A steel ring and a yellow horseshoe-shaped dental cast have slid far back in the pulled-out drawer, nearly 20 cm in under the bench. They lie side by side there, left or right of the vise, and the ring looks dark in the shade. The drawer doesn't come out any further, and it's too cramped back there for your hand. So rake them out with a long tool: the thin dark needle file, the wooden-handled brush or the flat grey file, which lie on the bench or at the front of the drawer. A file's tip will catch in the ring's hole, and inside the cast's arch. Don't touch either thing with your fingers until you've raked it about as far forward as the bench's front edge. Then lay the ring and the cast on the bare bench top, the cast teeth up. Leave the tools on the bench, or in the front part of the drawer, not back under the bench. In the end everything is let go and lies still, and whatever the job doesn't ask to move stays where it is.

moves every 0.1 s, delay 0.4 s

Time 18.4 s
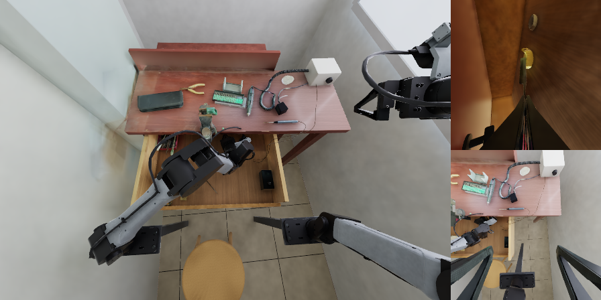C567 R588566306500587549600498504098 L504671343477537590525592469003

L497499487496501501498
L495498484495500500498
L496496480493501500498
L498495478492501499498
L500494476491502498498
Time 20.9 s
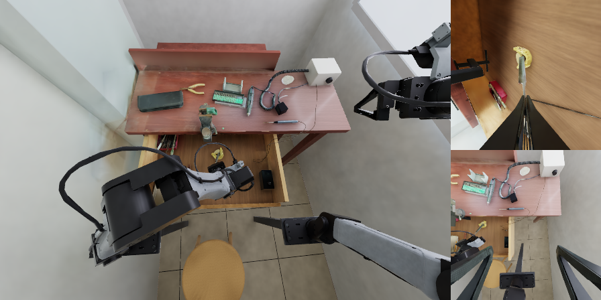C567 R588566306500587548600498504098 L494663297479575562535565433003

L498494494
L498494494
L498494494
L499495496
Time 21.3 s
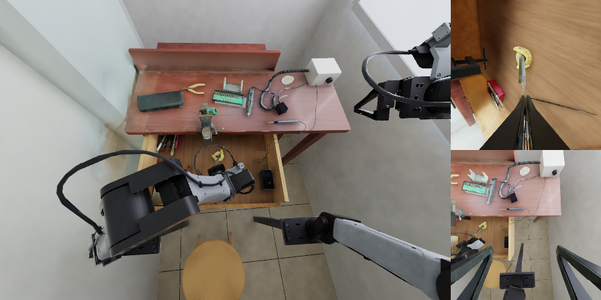C567 R588566306500587548600498504098 L494663295479576562537565433003

L500496499
L500497500
L501497501
L501497502
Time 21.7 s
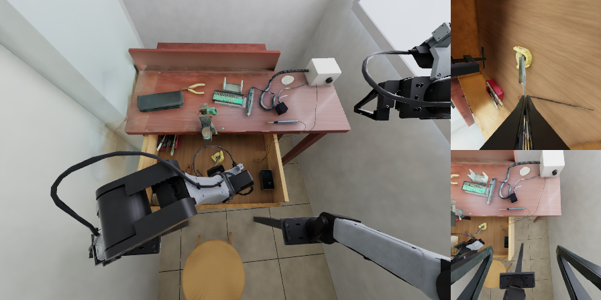C567 R588566306500587548600498504098 L493662294480577560537563431003

L501497502
L500497502
L500498502
L500498502
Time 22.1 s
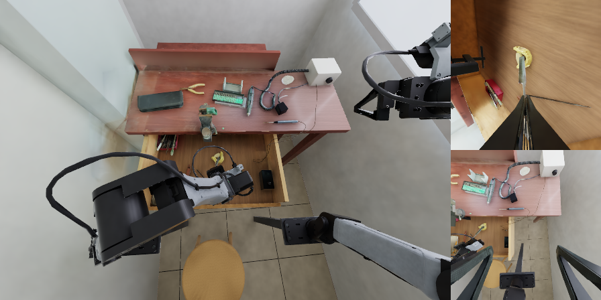C567 R588566306500587548600498504098 L493662293481578560537562431003

L500499502
L500499502
L500499502
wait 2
L500497502502500501498
L500496503503500501498
L500493505505500502498
L501490506506500502498
L501486508508500502498
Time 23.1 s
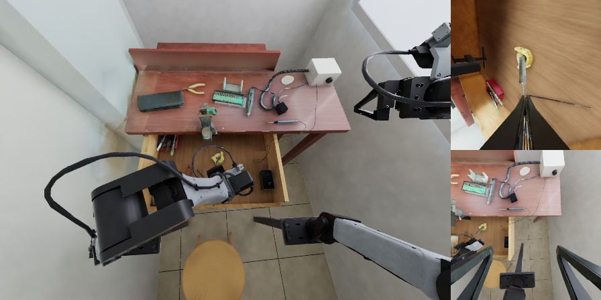C567 R588566306500587548600498504098 L493662293481577561537563432003

L502483509509500502498
L505487515513499503498
L507493521516498504498
L513501528517499504498
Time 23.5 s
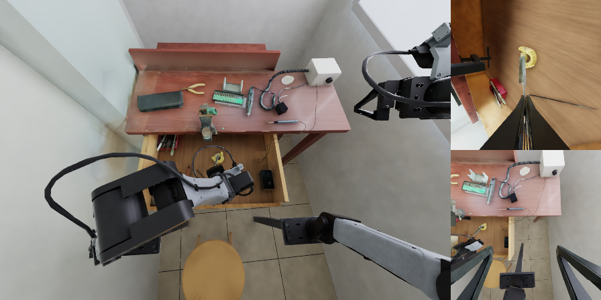C567 R588566306500587548600498504098 L493660295479574564535567435003

L513512531516501506498
L512519533513505509498
L513521536510508510498
L513521540508509511498
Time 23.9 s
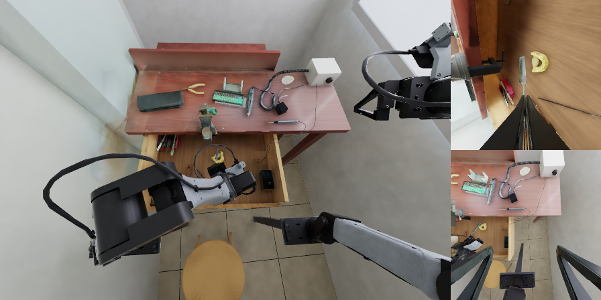C567 R588566306500587548600498504098 L496655301478563575536576446003

L514523540506511512498
L513525539505511513498
L512527538504511513498
L511527538503508512498
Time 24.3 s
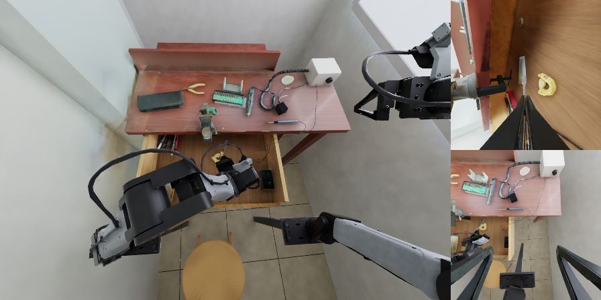C567 R588566306500587548600498504098 L504659312485551585534583456003

L511527537502507511498
L512526537502505508498
L512525537502504507498
L512525537502503505498
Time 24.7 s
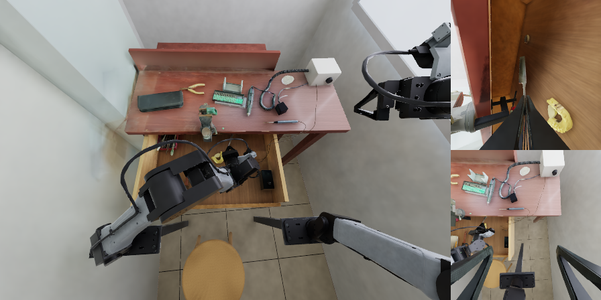C567 R588566306500587548600498504098 L510662325490541591526589463003

L511526538503503504498
L509525534502502503498
L506526530501503504498
L504523523500503503498
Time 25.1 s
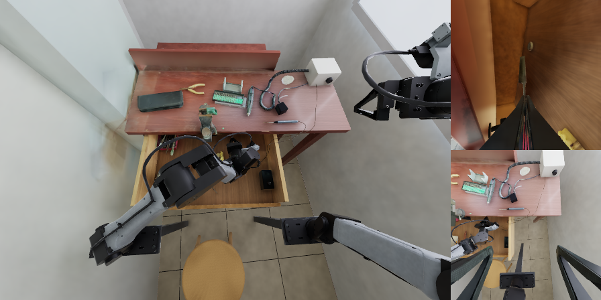C567 R588566306500587548600498504098 L515665337490534593521592468003

L502522519500503503498
L497518517
L497518512
L499516508
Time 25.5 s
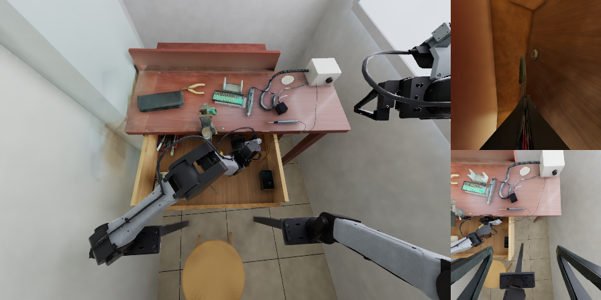C567 R588566306500587548600498504098 L519668346491530595519594472003

L499515506
L499515505
L499515505
L498515505
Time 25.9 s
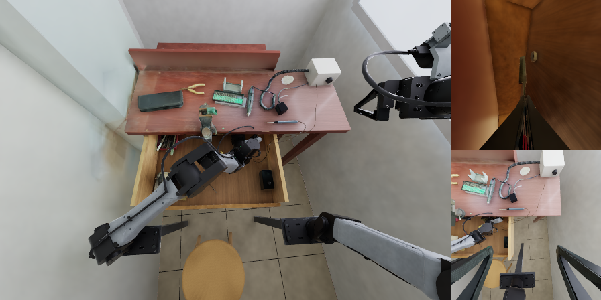C567 R588566306500587548600498504098 L519669349489529595517595473003

L497514503
L498511501
L501507499
L503501499
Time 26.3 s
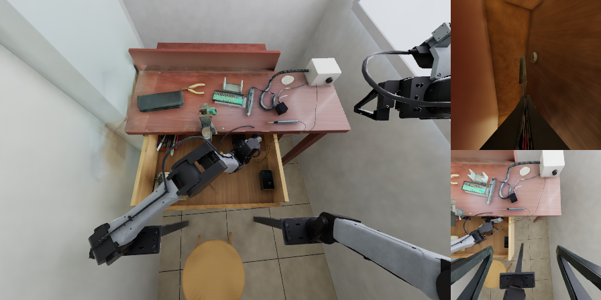C567 R588566306500587548600498504098 L519670351490529595518595473003

L502499500
L501499500
L501499499
hold
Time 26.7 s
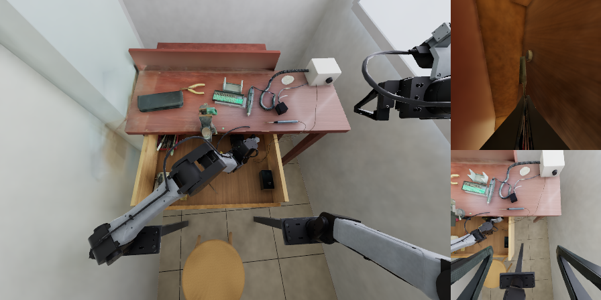C567 R588566306500587548600498504098 L518673351491530595517594472003

L501500499498500500498
L501501500496500500498
L502501500495500500498
L503498501495500498498
L501498500496500499498
L500498500496501499498
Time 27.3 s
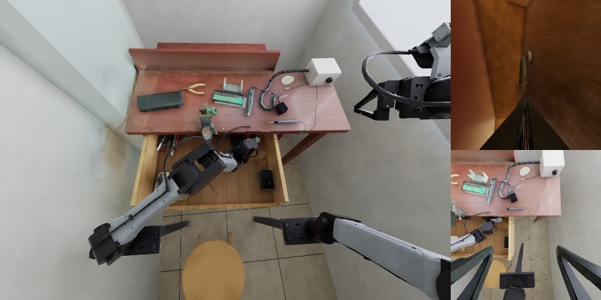C567 R588566306500587548600498504098 L518674351491532594516594470003

L499498497497501500498
L500498495497501500498
L500498492497501500498
L499497488496501501498
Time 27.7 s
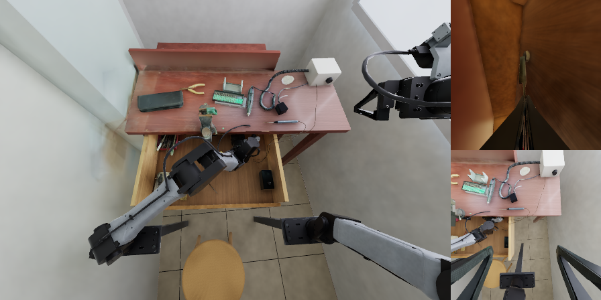C567 R588566306500587548600498504098 L518674351490534594518593468003

L496497485495501501498
L495496481495501501498
L495496478494501501498
L495496475494501501498
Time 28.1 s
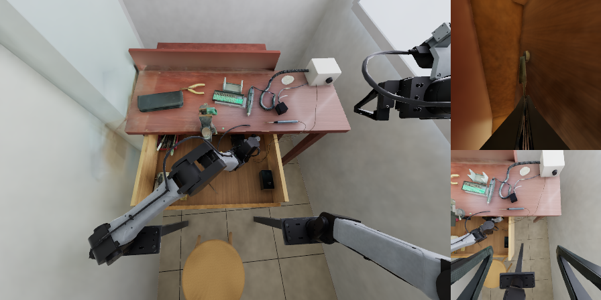C567 R588566306500587548600498504098 L518674351490535593519593468003

L494495473493500500498
L492495471493500499498
L491494468491500499498
L490493466490499498498
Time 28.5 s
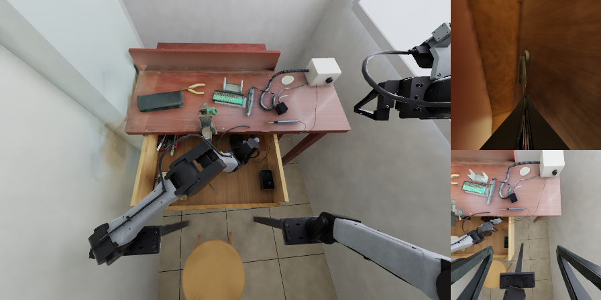C567 R588566306500587548600498504098 L516673346489538592518592464003

L490491465487499497498
L490490464485499496498
L492489463483500495498
L495489461483500493498
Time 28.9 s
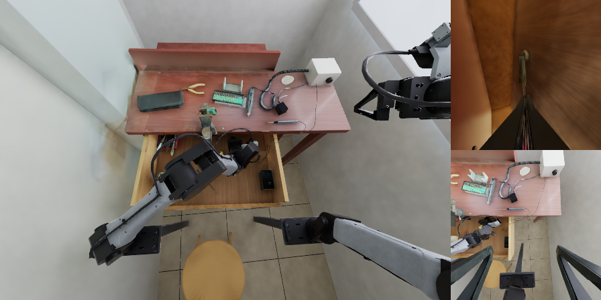C567 R588566306500587548600498504098 L513671338487545588518589458003

L497490459483500492498
L498490458484500492498
L500488458486500492498
L500490457488500493498
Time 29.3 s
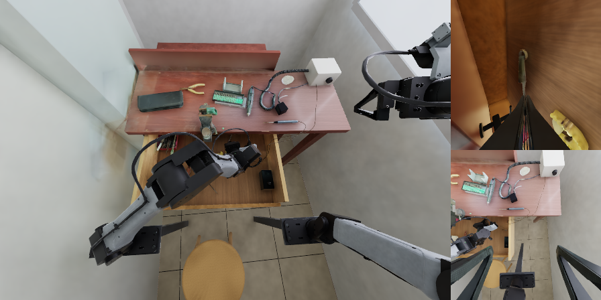C567 R588566306500587548600498504098 L509667329485558580519581445003

L501492456490500494498
L501493454491500495498
L501493456493500496498
L500494458494499496498
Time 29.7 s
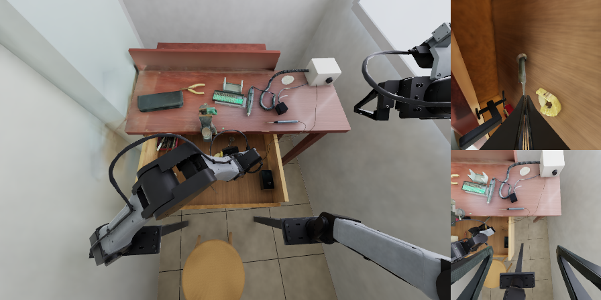C567 R588566306500587548600498504098 L508665317487569571522572434003

L498495464495499497498
L496495469496499497498
L495495477496499498498
L495495482497499499498
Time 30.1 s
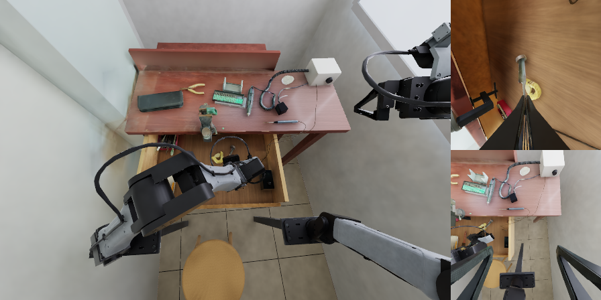C567 R588566306500587548600498504098 L510664305489573567523567430003

L495495487497500499498
L495495489
L494495490
L495495490
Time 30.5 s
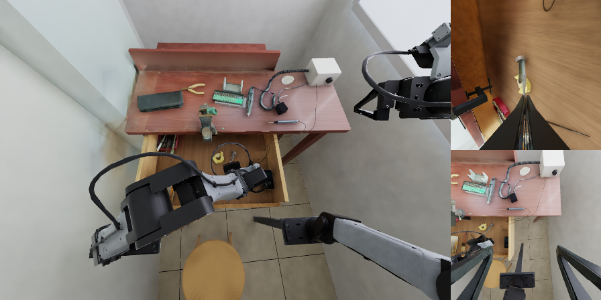C567 R588566306500587548600498504098 L510663299489575565525566429003

L495495491
L495495491
L496496493
L498497496
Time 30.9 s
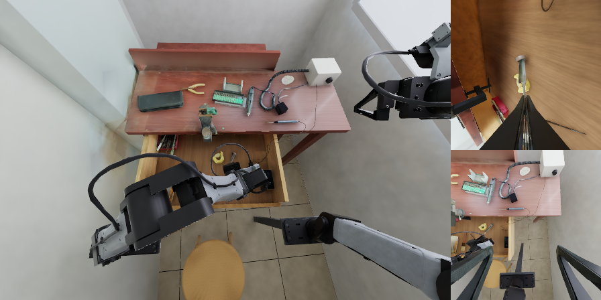C567 R588566306500587548600498504098 L510663299490575565526565429003

L499498499
hold
hold
hold
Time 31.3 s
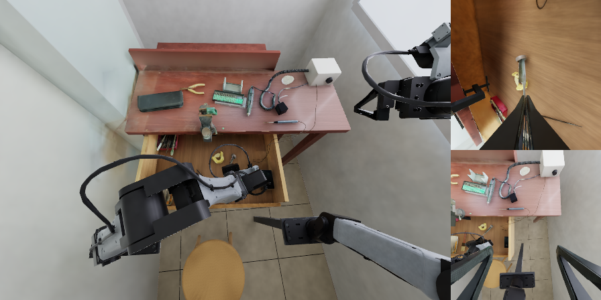C567 R588566306500587548600498504098 L509663296490577563525563427003

L501498502
L502497504
L504497505
L505497507
L507496508
L507496509
L508497508
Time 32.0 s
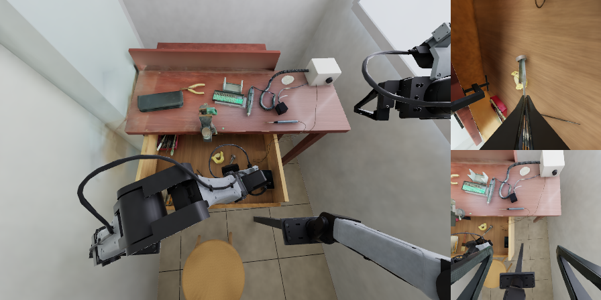C567 R588566306500587548600498504098 L509662296490577563525563426003

L508497508
L507497508
L507497508
L507497508
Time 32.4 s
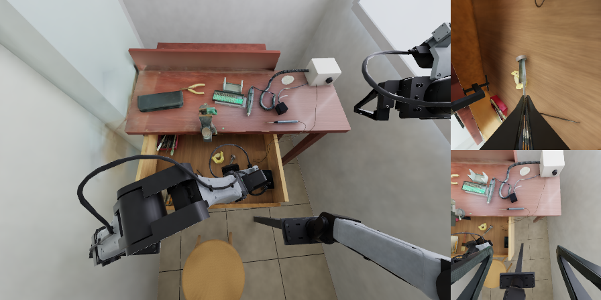C567 R588566306500587548600498504098 L509662296490578562525563426003

L505499506
L500502504
L497503503
L497503503
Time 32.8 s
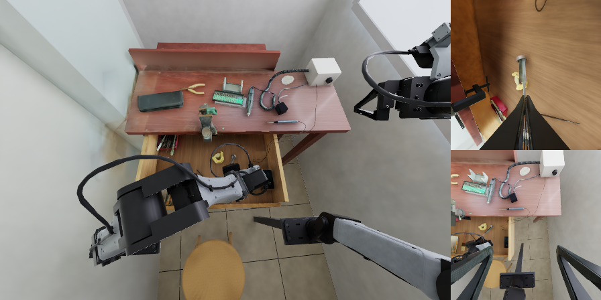C567 R588566306500587548600498504098 L511661297491577563526563426003

L497504502
L498503502
L498503501
L498502501
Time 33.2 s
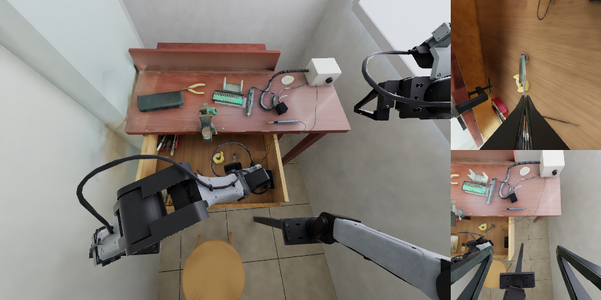C567 R588566306500587548600498504098 L511661297492577563525563426003

hold
hold
hold
hold
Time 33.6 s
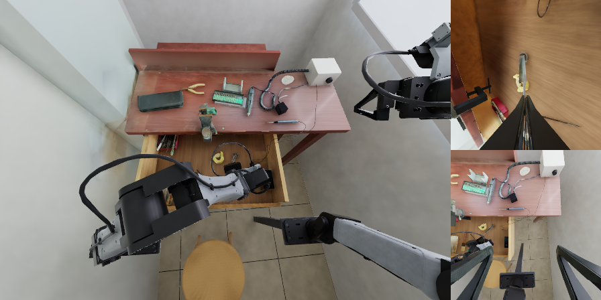C567 R588566306500587548600498504098 L511661298491577563525563426003

hold
L500499501501499500498
L500497502503499501498
L500493504505499501498
L500490506507500501498
L501486507508500501498
L500483508509500501498
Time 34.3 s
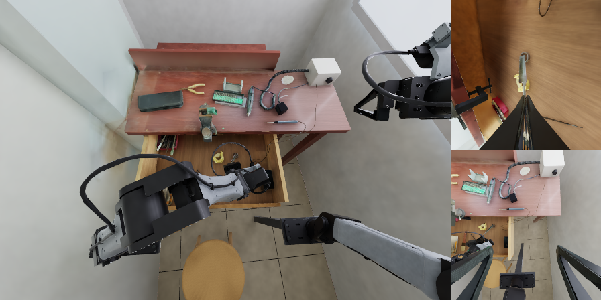C567 R588566306500587548600498504098 L511661298490576564525564427003

L485483501507498497498
L472483494505496492498
L465483490502495492498
L465478491502493487498
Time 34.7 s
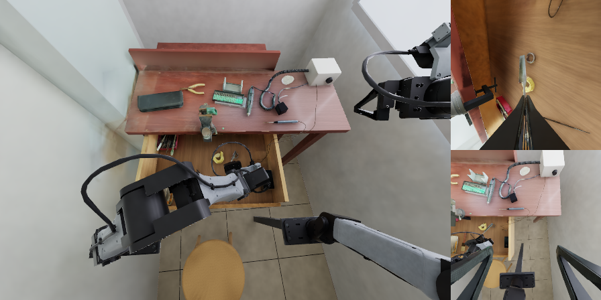C567 R588566306500587548600498504098 L511659301489571569525569432003

L465477491502492484498
L467481489501493486498
L467484488500493485498
L466486486499493484498
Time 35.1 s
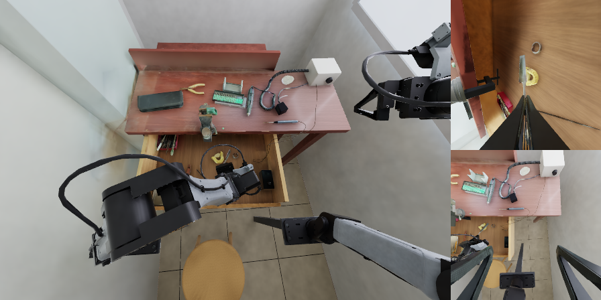C567 R588566306500587548600498504098 L501657299491569572532570437003

L469487487499494485498
L469487487499494484498
L466488485499493483498
L469490486498494486498
